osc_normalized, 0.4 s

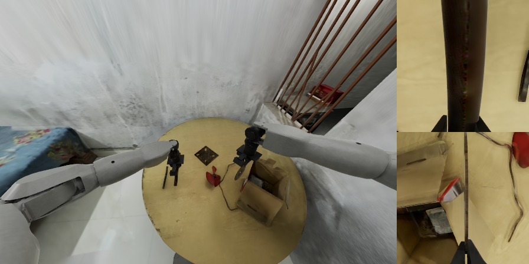R 488 -194 285, -15 -3 -99, 75 64 -13, 2. L 565 202 131, 3 -1 -100, -3 100 -1, 21. Base. Camera 156 62 817, 74 0 -67, 0 -100 0

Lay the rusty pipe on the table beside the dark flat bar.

[-0.034, -0.026, -0.034, -0.022, 0.030, -0.004, 1.00, -0.064, 0.165, -0.358, 0.014, 0.026, 0.015, 1.00, 0.000, 0.000, 0.000]
